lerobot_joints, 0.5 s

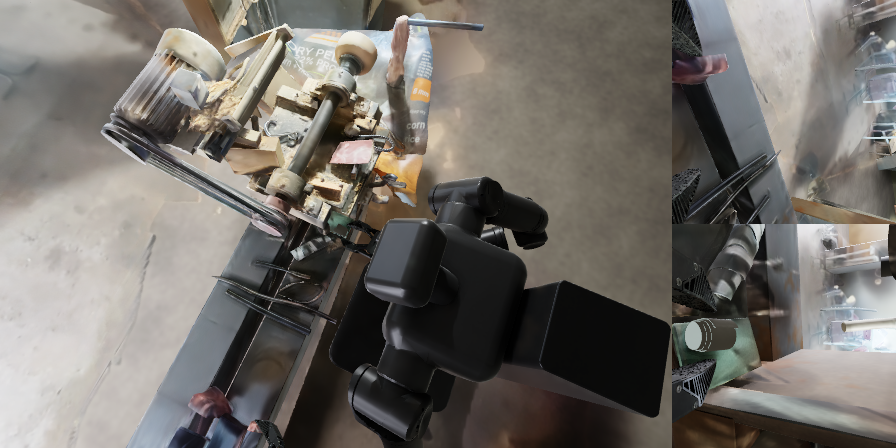R joints 50 -20 25 -123 -4 -6 -37, 262 -171 49, 92 -11 -38, -12 -99 0, 46. L joints 24 26 71 -152 -5 74 -95, 268 443 316, 75 -29 -60, -38 -92 -3, 95. Camera 147 159 1214, 13 -28 -95, -91 -41 0
{"right_j1.pos": 49.7, "right_j2.pos": -19.9, "right_j3.pos": 25.1, "right_j4.pos": -123.3, "right_j5.pos": -4.4, "right_j6.pos": -6.2, "right_j7.pos": -37.4, "right_grip.pos": 48, "left_j1.pos": 24.3, "left_j2.pos": 25.8, "left_j3.pos": 71.3, "left_j4.pos": -152.4, "left_j5.pos": -5.0, "left_j6.pos": 74.2, "left_j7.pos": -94.7, "left_grip.pos": 100}

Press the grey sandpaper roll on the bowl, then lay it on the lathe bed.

{"right_j1.pos": 47.0, "right_j2.pos": -21.2, "right_j3.pos": 26.2, "right_j4.pos": -122.4, "right_j5.pos": -6.3, "right_j6.pos": -5.8, "right_j7.pos": -39.0, "right_grip.pos": 0, "left_j1.pos": 24.3, "left_j2.pos": 25.8, "left_j3.pos": 71.3, "left_j4.pos": -152.4, "left_j5.pos": -5.0, "left_j6.pos": 74.2, "left_j7.pos": -94.7, "left_grip.pos": 100}
